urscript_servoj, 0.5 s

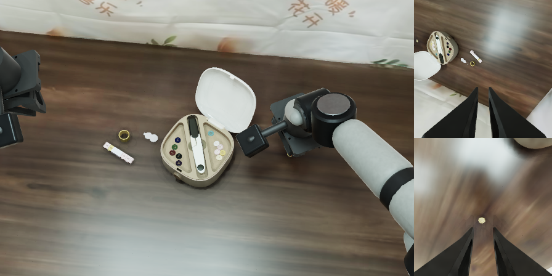R joints -48 14 -60 -58 -33 5 -68, 526 -75 34, 0 0 -100, 87 49 0, 28. L joints -67 48 -56 -50 -58 -81 -21, 449 334 232, 1 -29 -96, -28 92 -28, 15. Camera 21 21 1118, 42 5 -91, 12 -99 0
servoj([-0.8304, 0.2511, -1.0491, -1.0198, -0.5704, 0.0825, -1.1825]) # right
rq_move(176) # right
servoj([-1.1683, 0.8359, -0.9753, -0.8773, -1.0202, -1.4206, -0.3706]) # left
rq_move(214) # left

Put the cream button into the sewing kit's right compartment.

servoj([-0.7921, 0.2123, -1.0330, -0.9572, -0.6124, 0.0635, -1.1490]) # right
rq_move(212) # left
